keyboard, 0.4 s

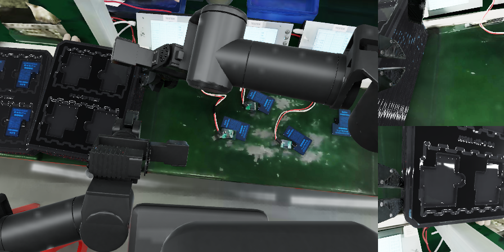R -110 743 315, -44 87 23, 17 -17 97, 17. L -137 739 190, -7 86 51, -15 50 -85, 16. Camera 844, 0 97 23, 100 0 0

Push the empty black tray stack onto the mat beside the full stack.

R> a7 r1 w5 i3 q1 j1 x1 L> a4 w5 q1
